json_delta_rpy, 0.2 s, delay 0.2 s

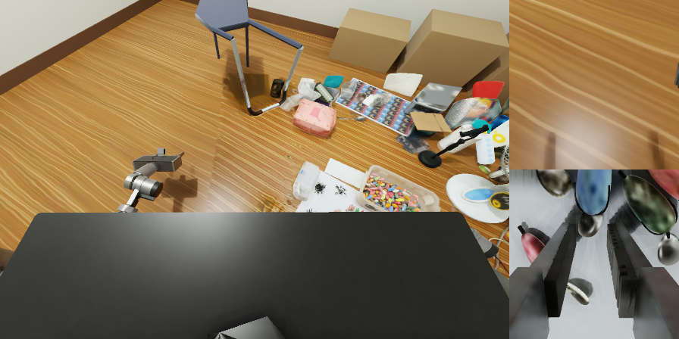R 221 -569 16, 0 0 -100, -99 -14 0, 17. L 601 392 116, 76 0 -65, 0 -100 -1, 92. Base. Camera 144 -1 833, 46 -1 -89, 0 -100 1

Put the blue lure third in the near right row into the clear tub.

{"right": {"position": {"x": 1.1, "y": -7.6, "z": 0.1}, "grip": 0.19}}
